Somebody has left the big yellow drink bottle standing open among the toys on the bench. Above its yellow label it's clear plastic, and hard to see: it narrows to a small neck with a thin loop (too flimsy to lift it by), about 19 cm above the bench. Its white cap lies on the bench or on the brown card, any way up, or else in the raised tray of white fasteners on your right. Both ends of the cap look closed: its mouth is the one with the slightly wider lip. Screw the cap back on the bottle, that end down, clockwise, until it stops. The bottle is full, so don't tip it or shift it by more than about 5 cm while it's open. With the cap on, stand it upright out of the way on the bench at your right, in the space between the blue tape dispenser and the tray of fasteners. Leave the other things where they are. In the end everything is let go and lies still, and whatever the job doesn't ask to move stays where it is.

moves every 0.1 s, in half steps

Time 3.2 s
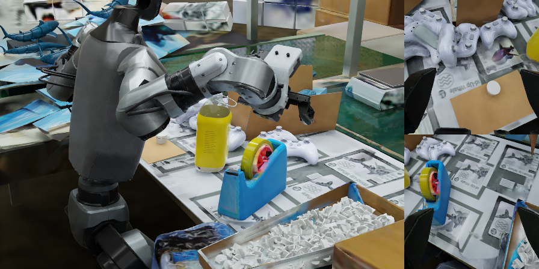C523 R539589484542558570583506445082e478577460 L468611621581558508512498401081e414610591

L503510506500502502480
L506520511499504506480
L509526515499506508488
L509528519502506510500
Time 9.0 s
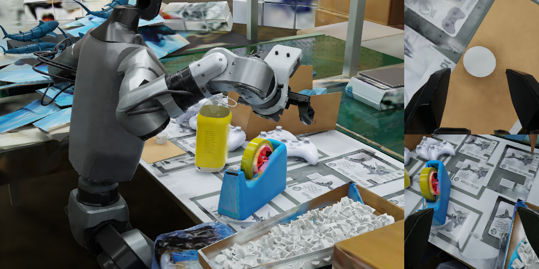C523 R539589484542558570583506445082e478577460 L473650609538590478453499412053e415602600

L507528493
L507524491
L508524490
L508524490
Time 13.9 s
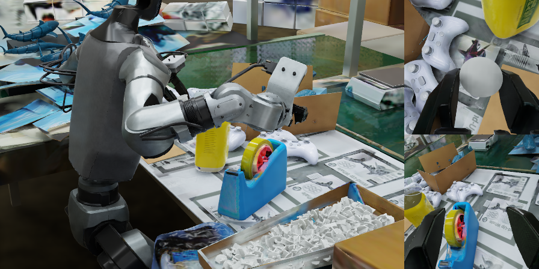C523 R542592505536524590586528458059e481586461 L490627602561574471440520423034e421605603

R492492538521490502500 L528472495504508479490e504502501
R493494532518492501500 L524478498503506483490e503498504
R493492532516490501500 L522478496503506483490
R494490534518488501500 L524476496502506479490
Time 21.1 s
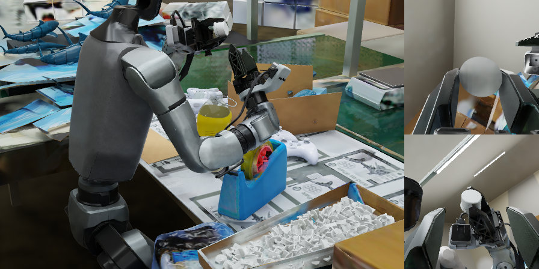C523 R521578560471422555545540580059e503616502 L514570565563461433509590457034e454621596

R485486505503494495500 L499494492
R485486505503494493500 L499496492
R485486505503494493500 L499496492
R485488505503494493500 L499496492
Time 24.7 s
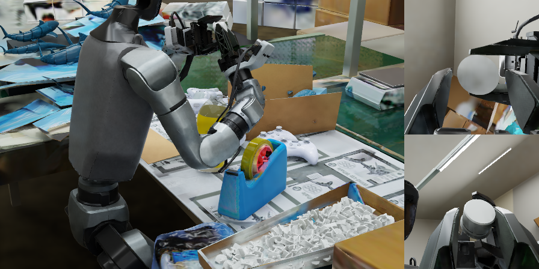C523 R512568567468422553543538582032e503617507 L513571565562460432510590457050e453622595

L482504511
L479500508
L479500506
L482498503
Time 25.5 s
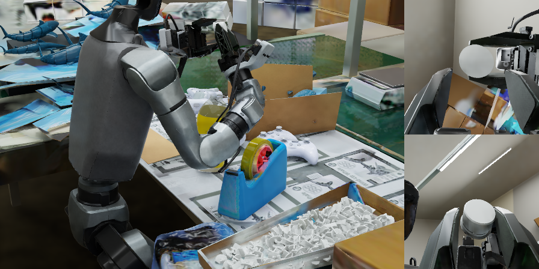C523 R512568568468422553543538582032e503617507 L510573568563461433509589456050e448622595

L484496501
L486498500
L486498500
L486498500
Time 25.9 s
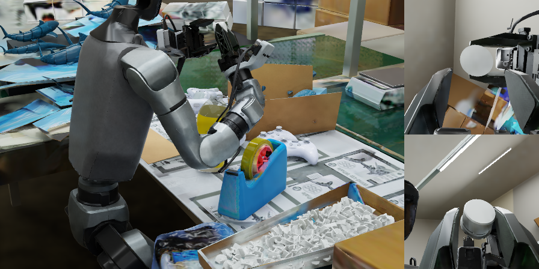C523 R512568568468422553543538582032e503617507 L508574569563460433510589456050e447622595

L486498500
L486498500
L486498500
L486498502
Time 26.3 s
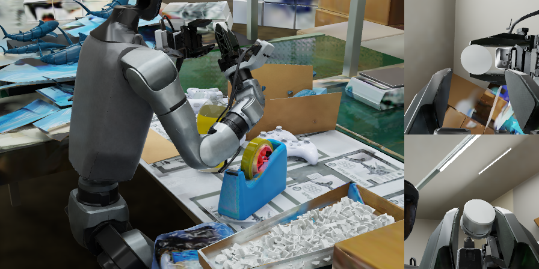C523 R512568567468422553543538582032e503617507 L507574570563460433510589456050e446622595

L486498502
L486498502
L488498500
L489496498
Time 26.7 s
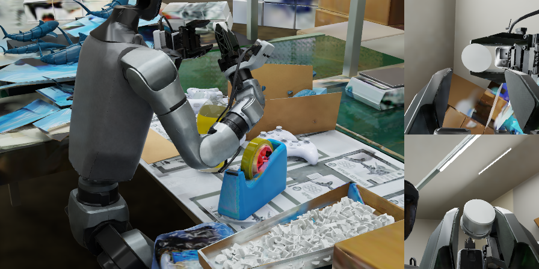C523 R512568567468422553543538582032e503617507 L506574570563460433510589456050e445622596

L491496497
L493496497
L493496495
L493496495
L493496497
L495498497
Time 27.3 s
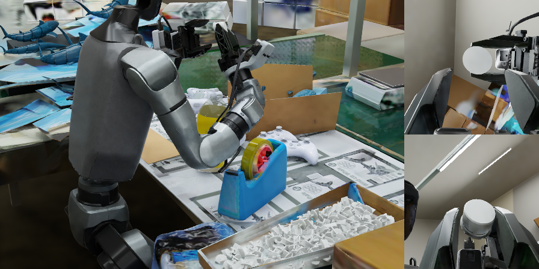C523 R512568567468422553543538582032e503617507 L505574570562460432510589456050e444622596

hold
hold
hold
hold
R495508505494502491490 L497510507495502509532
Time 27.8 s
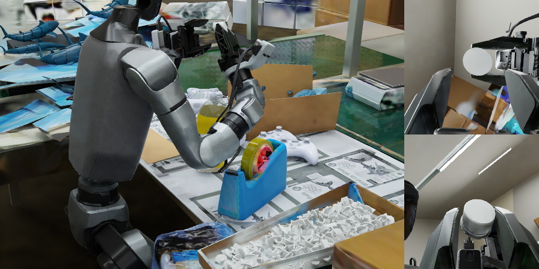C523 R512568568467422553544538582032e503617507 L505574570562460432510589456056e444622596

R492516510488506480490 L496520513491502518532
R488520512485506474490 L495524519488504524518
R486522513483504473490 L495522519486504525500
R486524513483504473490 L493524519484504525500
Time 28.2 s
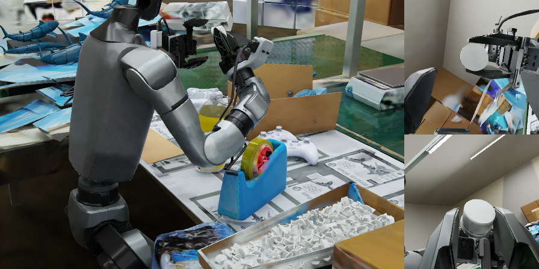C523 R511571569460431560551538577032e505615506 L504578572565464433498587451080e439621596

R486524511483504474490 L493522517484504523500
R486524511485504474490 L493522517486504523500
R488526510485502472490 L495524517486504525500
R490524510485502472490 L495522517486502525500
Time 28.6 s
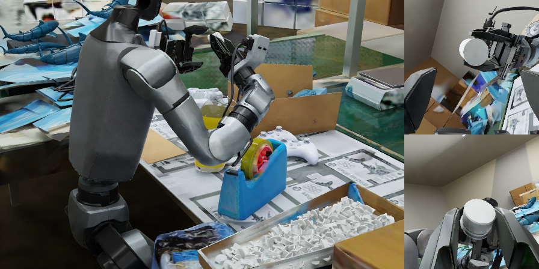C523 R509575571452444568559536572032e508613504 L503582575569468435484581444080e434620596

R492526510483502473490 L497524517486502525500
R492528510483504473490 L495524515484502525500
R491526508485502474490 L497524515486502525500
R493526507485502474490 L497526515486500525500
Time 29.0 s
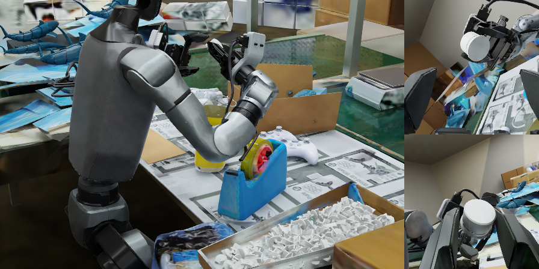C523 R508580573445460573567532567032e510610502 L502587578572473436471572437080e429618595

R495526507485502472490 L497526515486500527500
R495526507487502472490 L498526514488500524500
R495526507487502472490 L498526513488500524500
R497528505485502470490 L496530513486498527500
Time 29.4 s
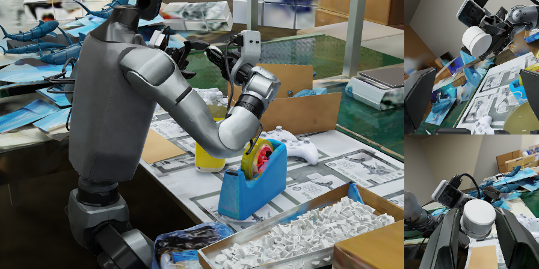C523 R507585575440478577573526564032e513607501 L501592580576481438460560431080e425615596

R499526504487502472490 L496530513488498526500
R499526504487502472490 L496526511488500526500
R501528504485502470490 L496528513486498527500
R502526502487502472490 L496528511488498526500
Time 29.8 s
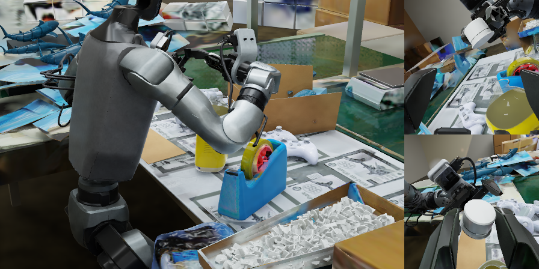C523 R507589575438496579577517561032e516604500 L500597582579488440451548427081e421613596

R502528502487502472490 L495528509488498526500
R502528502487500472490 L495528507488498526500e485490497
R504524501487500472490 L495526507488496524500e487492496
R506524501487500474490 L493524507490496524500
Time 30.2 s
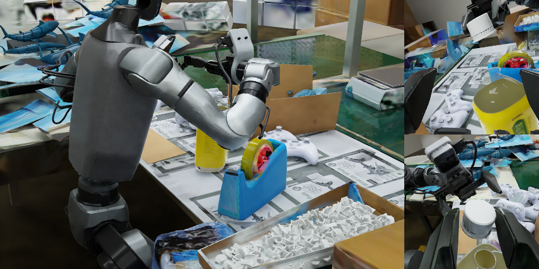C523 R507594576438512578579509561031e517601500 L499602583581496441446534423081e418611596

R506524501490502475490 L493522505490498524500
R506522499490502477490 L495520505492498522500
R506518499492502479490 L495518505491496518500
R508510499496502487490 L494516503493496517500
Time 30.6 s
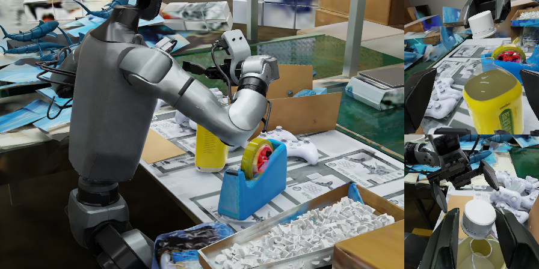C523 R507598576440524577579503561031e519599500 L498605583581503442443523421081e416608596

R506504501497502494490 L494514501495496515500
R506500501 L494514501495498515500
R506498499 L494514501494498513500
R506498499 L496512501496498513500
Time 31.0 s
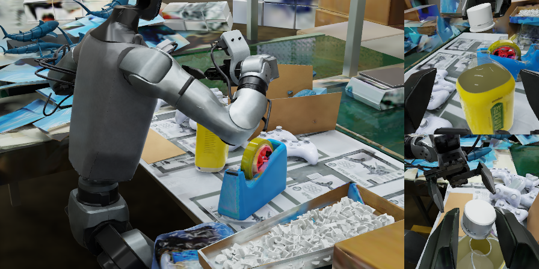C523 R507598576441526576579502561031e519599500 L497607583581508442442515420081e415607596

R506498499 L496510501496496511500
R506498499 L496508503497498509500
R506496499 L496508503497498509500
R504498499 L496508503497498509500
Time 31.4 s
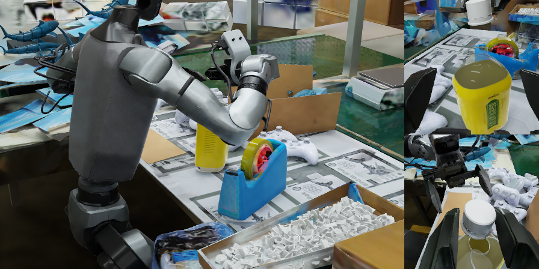C523 R507598576441526577580502561031e519599500 L497609582581510443442510419081e414605597

L496510501498498511500
L496508501497498509500
L496508501497498509500
L496508501497498509500
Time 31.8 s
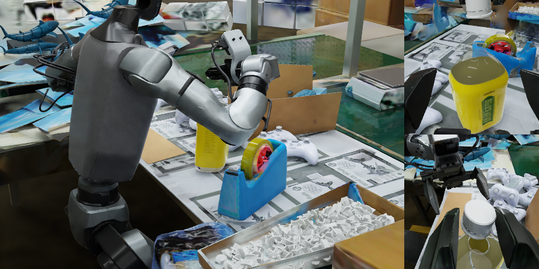C523 R508598576441526577580502560031e519599500 L496610582581513443442506419081e414604597

L496508501498498511500
L496508501498498511500
L496508501497498509500
L496508501497496509500
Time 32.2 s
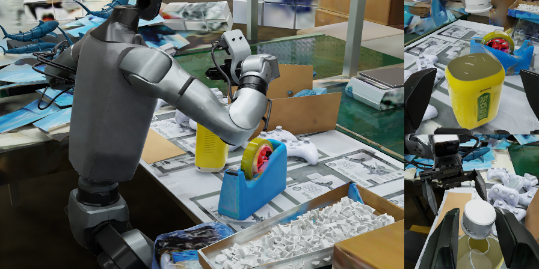C523 R508598576441526577580502560031e519599500 L496611582580515443442502419081e413603597

L496508501499498506500
L498506502
L499504504
L499504504
L499502504
L501502504
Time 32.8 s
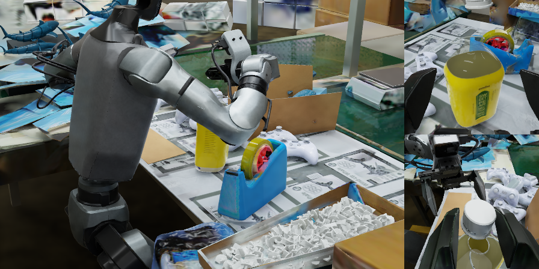C523 R508598576441526577580502560031e519599500 L496611581580517443442500418081e413603597

hold
hold
hold
hold
R502520502
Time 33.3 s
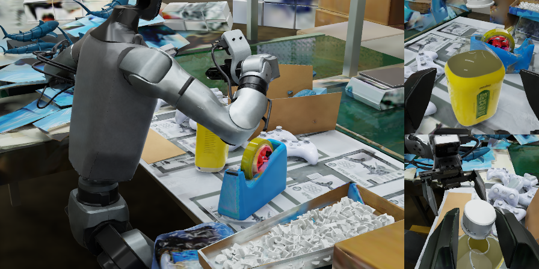C523 R508598576441526577580502560031e519599500 L496612582581517443442500418081e413603597

R505534503
R505544503
R502540502
R498526500
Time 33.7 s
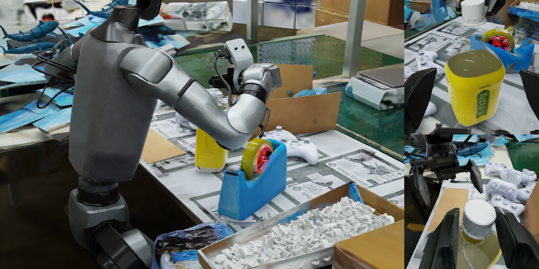C523 R509603576442526577580501559031e517601500 L496612582581517443442500418081e413603597

R496522501
R494522499
R494524499
R494522499
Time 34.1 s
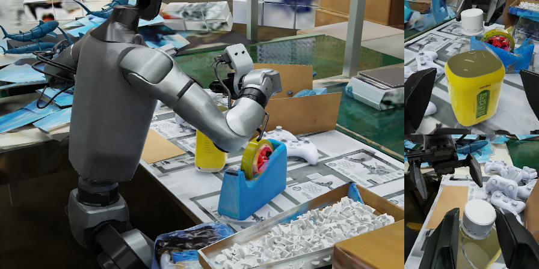C523 R510606576443526577580501559031e517602499 L496612582581517443442500418081e413603597

R494516499
R494514499
R492516499
R492520499
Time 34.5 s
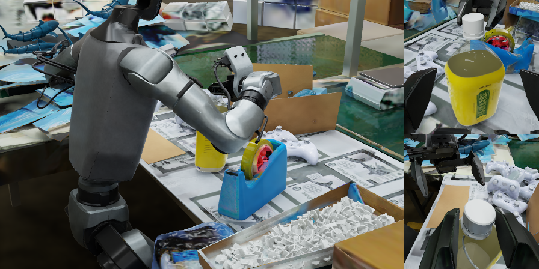C523 R509608576441526577579500561031e516603500 L496612582581517443442500418081e413603597

R496520499
R498516498
R496514499
R496514499
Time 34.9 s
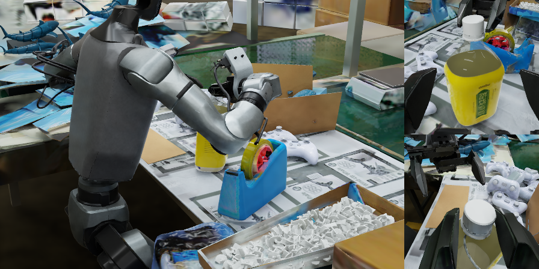C523 R509608576441525577579499561031e516604500 L496612582581517443442500418081e413603597

R496514499
R496514499
R498514498
R498514498
R498514498
R498512498
R498512498
R498512498
R498512498
R498512498
R498512498
R498512498
R498504498
R498494498
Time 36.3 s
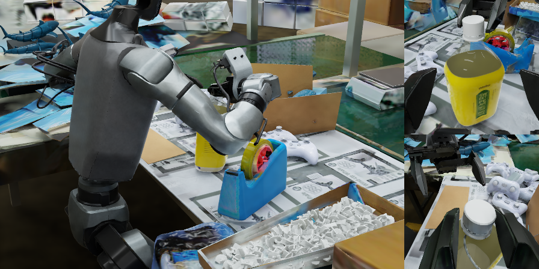C523 R509608576441525577579499561031e516604499 L496612582581517443442500418081e413603597

R498496498496500503520
R498496498498500502520
R498496500500500500515
R498492500
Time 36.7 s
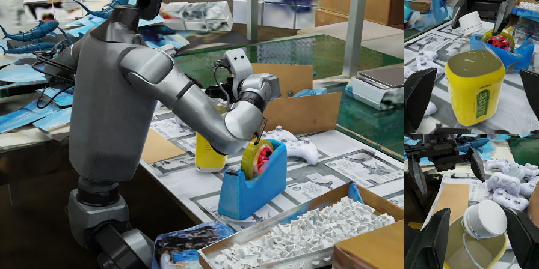C523 R509609576442527577580502559049e516604499 L496612582581517443442500418081e413603597

R496492499
R496492501
R496492501
R498492500502492500500 L509506494
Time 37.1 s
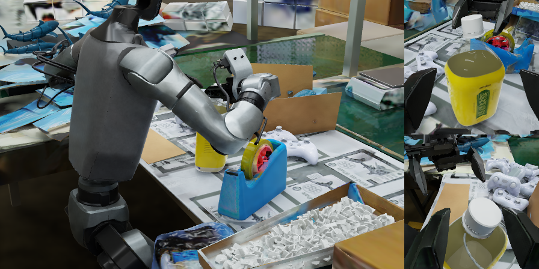C523 R509609576442527577580502560049e516604499 L496612582581517443442500418081e413603597

R498492500502488500500 L518510489498502498500
R498494500502486500500 L526514485497502496500
R498498502500486500500 L526518485497502496500
R498498502500488500500 L526520485497502496500
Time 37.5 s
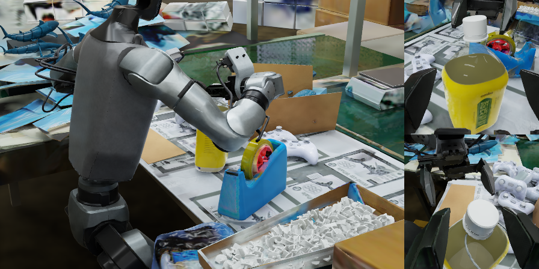C523 R508608576436525572575502566049e517603501 L500614579580514442441498419081e417606598

R500498502500488498500 L524518486497502496500
R500498502502488498500 L522516486499502496500
R501498504502490498500 L518512489499502496500
L516508487
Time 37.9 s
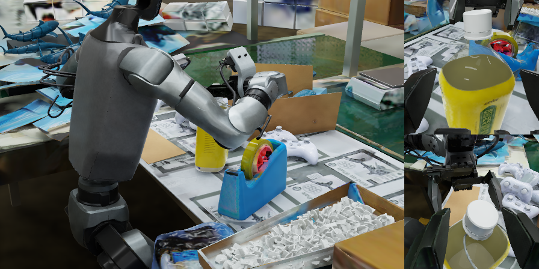C523 R508608575432525569571502570049e517602503 L503616578580512441441498420081e420610598

Re508486499 L516506487
Re510484496 L516504487
R496494503 L516504489
R498496502 L514504489502502498500
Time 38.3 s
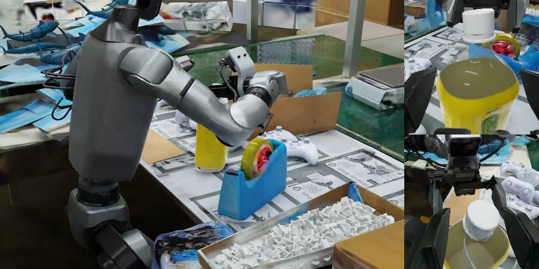C523 R508608576431526567570502571049e518601503 L505617576580511441440498420081e422612598

L512504490
L511504492
L511502492
L511500492
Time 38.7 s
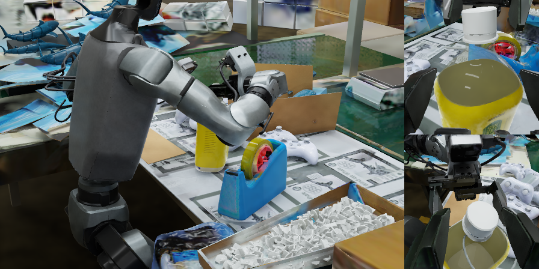C523 R508608576431526568570502571049e519600503 L507618575579511440440498420081e424613598

L510500490
L509500492
Re505488495 L509500492
Re507486493 L509498492
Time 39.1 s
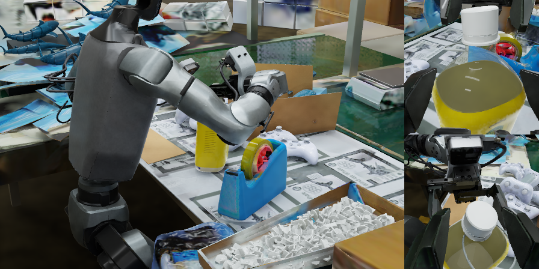C523 R508608576431526568570501571049e519600503 L508618574579511440440498420081e425614598

L509500492
L509500492
L509498492
L509498492
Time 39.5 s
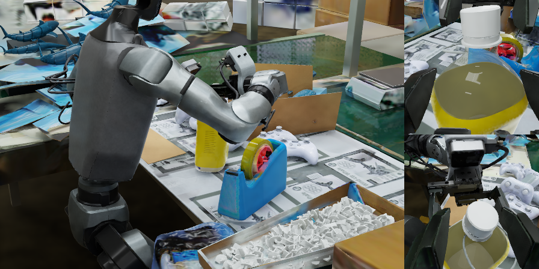C523 R508608576431526568570501571049e519599503 L510618573579511440440498420081e427614599

L509498492
L509498492
L509498492
L507500493
